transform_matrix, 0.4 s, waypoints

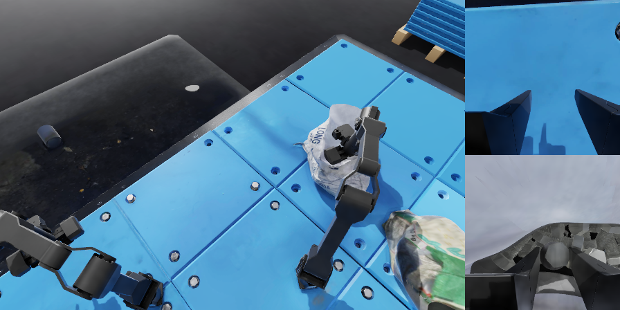R 389 -470 97, 23 -6 -97, 24 -96 12, 25. L 137 508 126, 5 10 -99, 59 -81 -6, 44. Camera -101 -13 944, 54 -4 -84, -10 -99 -2
right matrix: 0.945 0.236 0.228 0.389 0.256 -0.965 -0.062 -0.470 0.205 0.117 -0.972 0.097; gripper: 0.025
left matrix: 0.806 0.590 0.047 0.137 0.584 -0.805 0.103 0.508 0.099 -0.056 -0.994 0.126; gripper: 0.044

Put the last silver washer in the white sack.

right matrix: 0.945 0.235 0.228 0.389 0.255 -0.965 -0.061 -0.470 0.206 0.116 -0.972 0.097; gripper: 0.041
left matrix: 0.810 0.585 0.044 0.136 0.578 -0.809 0.107 0.508 0.098 -0.061 -0.993 0.126
